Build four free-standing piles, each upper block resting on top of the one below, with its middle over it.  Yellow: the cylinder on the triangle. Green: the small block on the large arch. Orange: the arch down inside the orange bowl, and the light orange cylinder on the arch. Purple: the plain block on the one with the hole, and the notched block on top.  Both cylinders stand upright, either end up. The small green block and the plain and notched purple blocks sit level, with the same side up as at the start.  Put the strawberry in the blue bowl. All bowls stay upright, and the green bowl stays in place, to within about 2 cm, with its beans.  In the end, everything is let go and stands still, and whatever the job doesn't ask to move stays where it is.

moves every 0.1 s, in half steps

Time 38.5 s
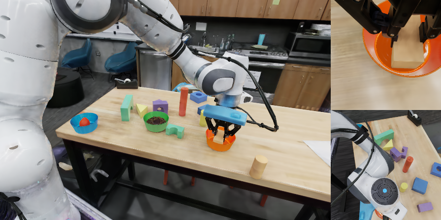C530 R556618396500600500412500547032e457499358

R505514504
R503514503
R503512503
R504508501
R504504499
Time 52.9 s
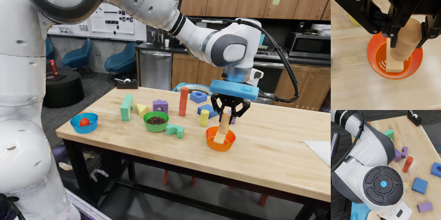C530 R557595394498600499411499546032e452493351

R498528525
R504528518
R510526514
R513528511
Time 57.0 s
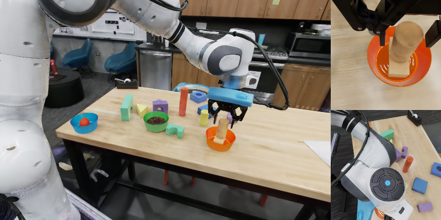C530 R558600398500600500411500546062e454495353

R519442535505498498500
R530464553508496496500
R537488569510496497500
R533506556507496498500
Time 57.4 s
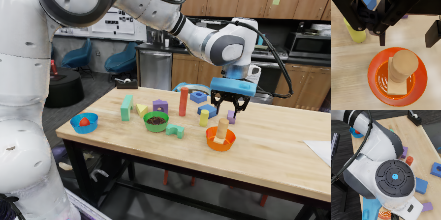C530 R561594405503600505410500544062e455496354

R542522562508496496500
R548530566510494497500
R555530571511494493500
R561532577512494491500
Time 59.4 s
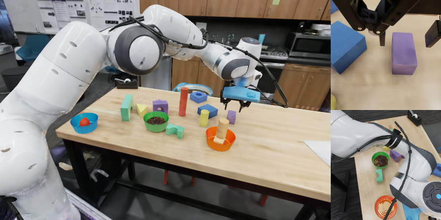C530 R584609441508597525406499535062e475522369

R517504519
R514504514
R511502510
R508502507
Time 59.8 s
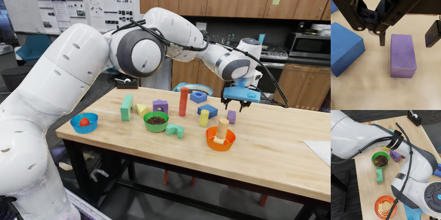C530 R585610442509596525406499535062e476524369

R506500506
R505500508
R506500506
R504502506
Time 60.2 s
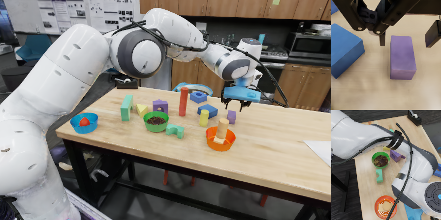C530 R585609443509596526406500534062e476524369

R503502503
hold
hold
hold
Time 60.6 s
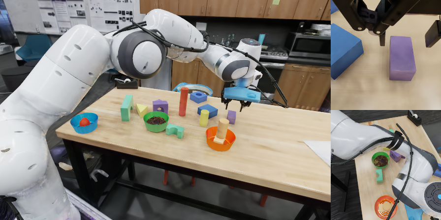C530 R586610443510596526406500534062e477525369

hold
R498516499
R498530499
R498540499
R497542497
R497536497
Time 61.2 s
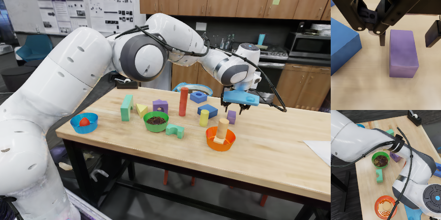C530 R586615444510596526406500535062e477527370

R495528496
R495522496
R495520496
R493520495
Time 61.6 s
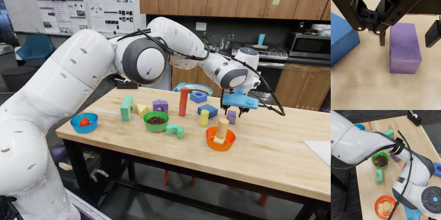C530 R586618444510596526406500535062e478528370

R493518495
R493512495
R493508495
R493504495
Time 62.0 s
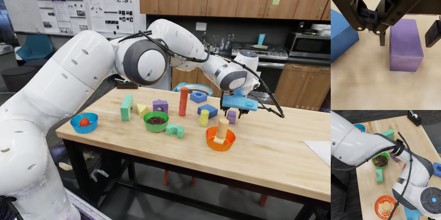C530 R586620444510596526406500535062e478529370

R493502495
R493502495
R493502495
R493502495
R493500495
R493498495
R494496498
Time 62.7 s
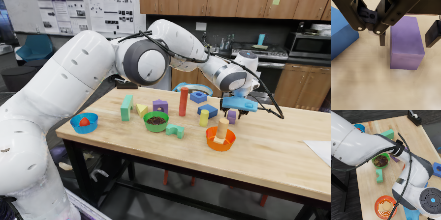C530 R586621443510596526406500535062e478529370

R494494498
R494494498
R495494496
R497494497
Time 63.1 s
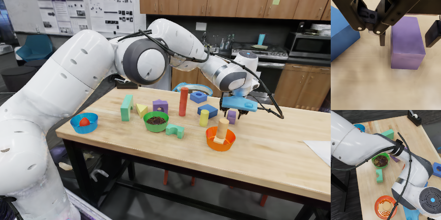C530 R586620443510596526406500535062e478528370

R496496499
R498500499
hold
hold
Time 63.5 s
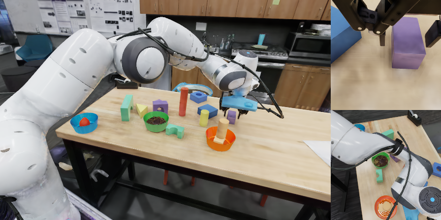C530 R585620443509596526406500535062e478528370

hold
hold
hold
R502500501500500500460
R502500501500500500460
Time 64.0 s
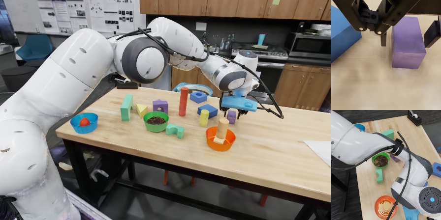C530 R585620443509596526406500535055e478528370

R502500501500500500460
R502500501500500500460
R502500501500500500460
R502500501500500500468
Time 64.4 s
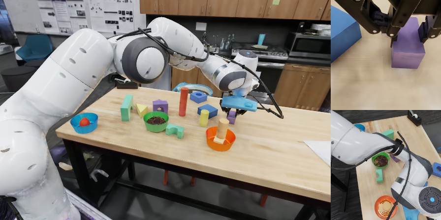C530 R585620443509596526406500535033e478527370

R502500501500500500468
R502500501500500500468
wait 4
R502482501
R502462501
R493440502500502500490
R483424500499504502490
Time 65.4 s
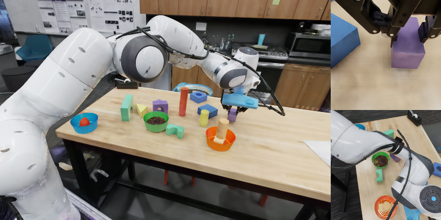C530 R586616444511596527406501534033e477526370

R453404500499518504490
R425390501498532506490
R391388501496540505490
R367392497494546504490
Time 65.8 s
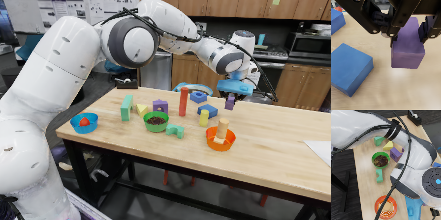C530 R580600448514595528411499546033e470516369

R354402492492548504490
R350410486493550502490
R389444479493536502490
R429472472496524501490
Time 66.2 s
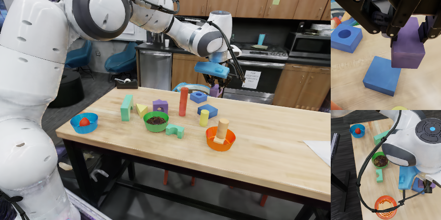C530 R561586451516596524421498562033e456503367

R467496467496514499490
R491508467496510499490
R496510475494508498490
R497506484497506497490
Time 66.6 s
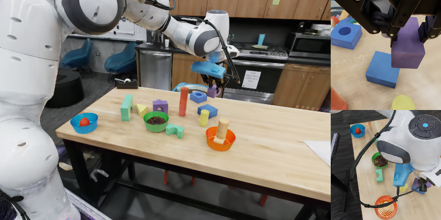C530 R559587447517596522424499565033e454500365

R495500492
R494496498
R494494498
R498494499
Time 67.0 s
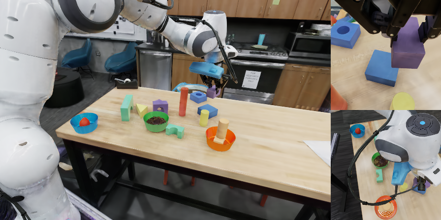C530 R558587447518596521425500566033e453499364

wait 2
R502504501
R502504501
R502502501
R503502503
R503502503
R503502503
R503502503
R488470504500506500490
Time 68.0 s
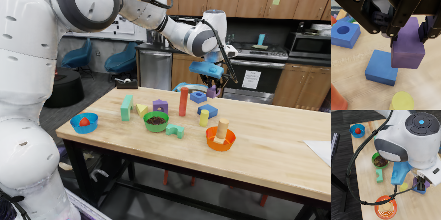C530 R558586446518596521425500566033e452498364

R472440507500512500490
R445428510500518500490
R423426508499524502490
R404436501499528504490
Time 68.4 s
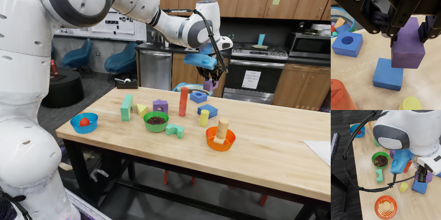C530 R553578450522595520431501572033e448496362

R417458494498522506490
R413470488498522506490
R409478486498524506490
R400480487496528505490
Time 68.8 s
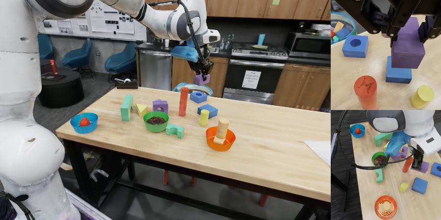C530 R542573452524595518439500580033e441491358

R415482488498524506490
R410484491498524506490
R407486488498526506490
R398486489497528503490
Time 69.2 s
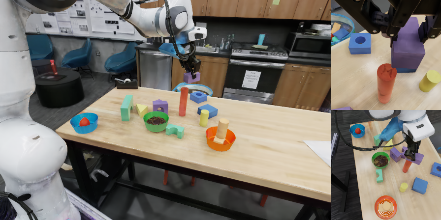C530 R530571453526596515450500586033e436489355

R412488490497522503490
R410494491499524504490
R408500490499526504490
R401506492499528504490
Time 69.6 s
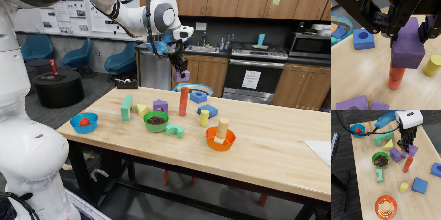C530 R520570454527595513458499591033e433487351

R416506491497522503490
R419518490497524503490
R424532487497526503490
R419544488497530503490
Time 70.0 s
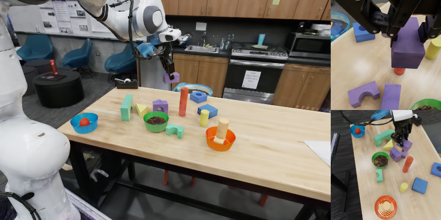C530 R506574456527596509471499596033e429486349

R434536489497524503490
R448548490497522501490
R461560490499522502490
R467572492500524500490
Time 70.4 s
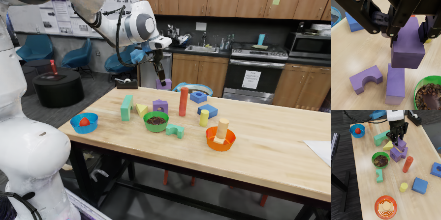C530 R498582455527596505482500598033e428486350

R474564497500520500490
R483562500500512500490
R492556504500508500490
R499552504
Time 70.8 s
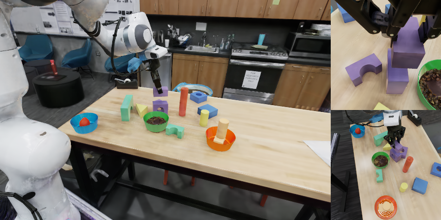C530 R495591454528596503488500599033e429486352

R501546504
R501532504
R502526505
R503520503
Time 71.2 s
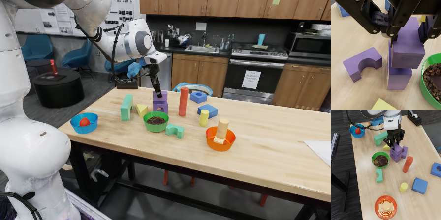C530 R495596455528596503488500599033e430487354

R503520503
R503522503
R505524504
R506524502
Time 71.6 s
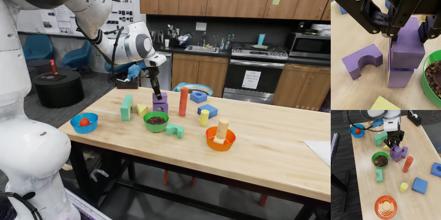C530 R494599455528596503488500599033e430487355

R506520502
R506514502
R508508503
R508504503
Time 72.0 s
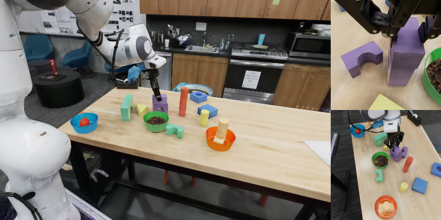C530 R494601455528596503488500599033e430488356

R508502503
R508502503
R508502503
R508500503
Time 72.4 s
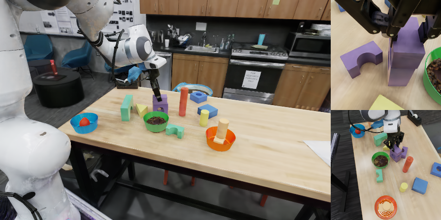C530 R494601455528596503489500599033e431488356

R506500502
R503498503
R501498503
hold
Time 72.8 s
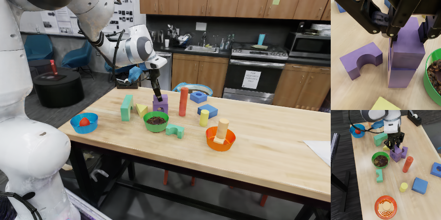C530 R495601455528596503489500599033e431488356

hold
hold
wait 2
R498500499500500500530
R498500499500500500530
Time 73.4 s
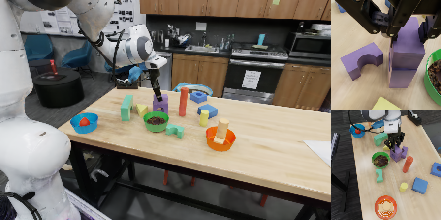C530 R495601455528596503489500599036e431488357

R500500500500500500530
R500500500500500500522
R501500498500500500513
R501500498500500500505
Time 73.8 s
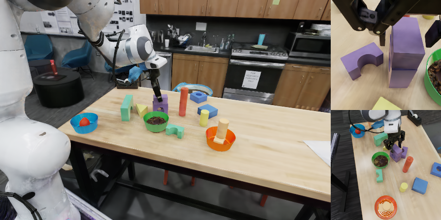C530 R495601455528596503489500599062e431488356

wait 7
R500468500
R501436498
R516404491499490504500
R528380480497482508500
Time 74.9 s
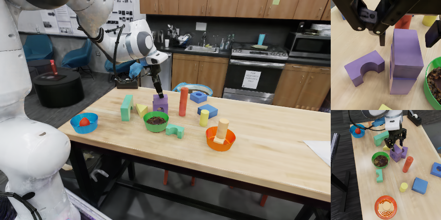C530 R497594456529596504487500599062e430487355

R546392468497474514500
R557412461496470516500
R566436458496468516500
R545462469495476513500
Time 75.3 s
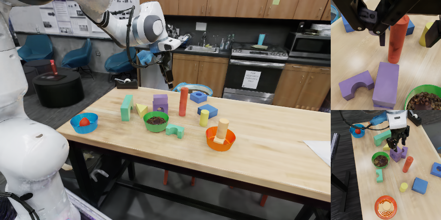C530 R507581451524597506475500597062e430486350

R546476472495476513500
R550482473495472515500
R566484471496468516500
R554490479497476514500
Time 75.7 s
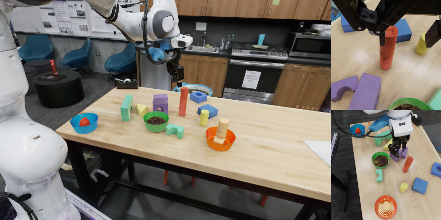C530 R516578445518598507463501593062e432486350

R562496480495476513500
R564502481495474513500
R575504480495470515500
R560504486495476513500
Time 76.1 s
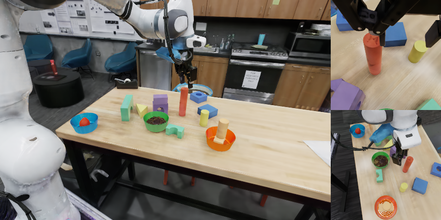C530 R526578440513599506453501588062e436488352

R562510486495474513500
R564518487495472513500
R574524482495468513500
R560518488496476511500
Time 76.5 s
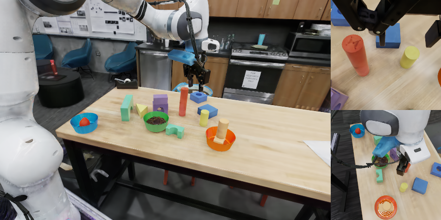C530 R536580436509600504443502582062e442491356

R555534490496474511500
R549548494495472513500
R547558494495470513500
R539548497496476511500
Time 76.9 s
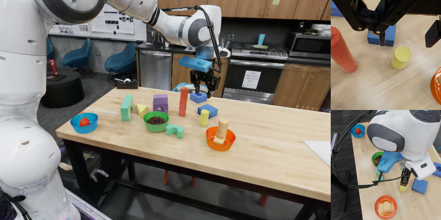C530 R544587433504600501433502574062e448495360

R528548504499482508500
R516542510500488506500
R507538511502490507500
R506532513502492505500
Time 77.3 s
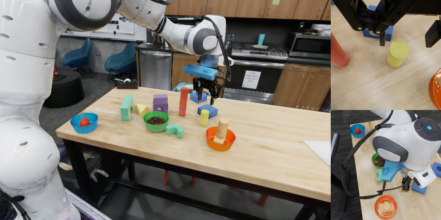C530 R546594431502600499430502571062e452498363

R506526513503492503500
R508522513504494501500
R508520513506494502500
R508518513506494502500
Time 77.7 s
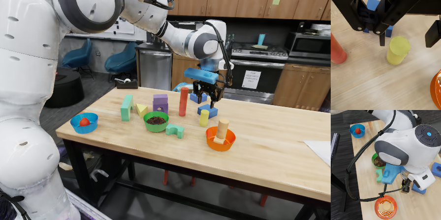C530 R547598431501600498428502570062e453499365

R508518513506494502500
R508518513506494502500
R507512515506496500500
R505506517506496500500
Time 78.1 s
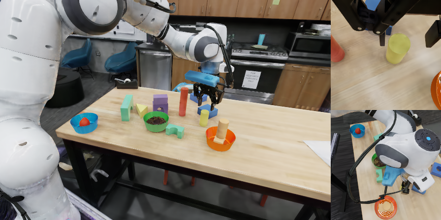C530 R547601431500600498428502569062e454500365

R503502516506496500500
R503500516506496502500
R503500514506496502500
R503500514506496502500
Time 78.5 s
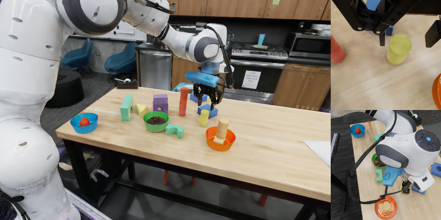C530 R547601432500600499427501568062e454501365

R502500511
R504500508
R502500505
hold
